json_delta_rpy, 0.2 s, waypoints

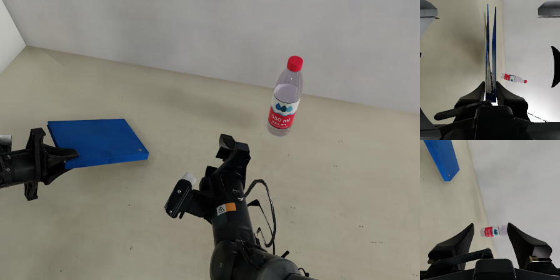R 350 19 185, 90 34 -26, 36 -25 90, 70. L 315 329 107, 71 -51 -49, 43 -23 87, 21. Camera 18 -54 691, 58 16 -80, 26 -97 0

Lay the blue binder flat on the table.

{"right": {"position": {"x": -1.0, "y": -1.2, "z": -10.5}, "rotation": {"roll": -1.0, "pitch": 2.3, "yaw": 0.1}}, "left": {"position": {"x": -23.6, "y": 11.1, "z": -6.2}, "rotation": {"roll": 0.6, "pitch": -3.3, "yaw": 2.2}, "grip": 0.00}}
